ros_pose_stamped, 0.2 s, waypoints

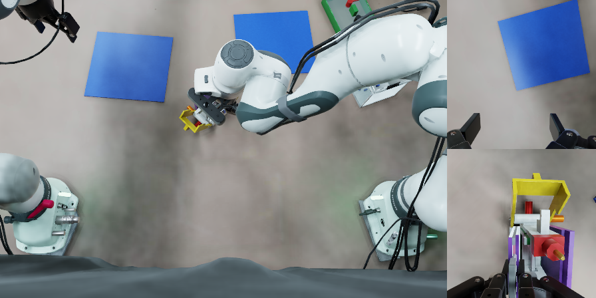R 285 4 101, 9 9 -99, 70 71 13, 12. L 398 434 293, 0 0 -100, -32 -95 0, 88. Camera -172 1 1146, 29 0 -96, 1 -100 1
right_pose: {position: {x: 0.2847, y: 0.0042, z: 0.1015}, orientation: {x: 0.378, y: 0.924, z: 0.060, w: 0.024}}
right_gripper: {position: 0.0124}
left_pose: {position: {x: 0.3981, y: 0.4344, z: 0.2929}, orientation: {x: -0.987, y: 0.162, z: -0.001, w: 0.000}}
left_gripper: {position: 0.0876}

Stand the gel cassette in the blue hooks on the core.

right_pose: {position: {x: 0.2847, y: 0.0067, z: 0.0940}, orientation: {x: 0.381, y: 0.923, z: 0.044, w: 0.018}}
right_gripper: {position: 0.0000}
left_pose: {position: {x: 0.3979, y: 0.4345, z: 0.2929}, orientation: {x: -0.987, y: 0.164, z: -0.001, w: 0.000}}
left_gripper: {position: 0.0882}
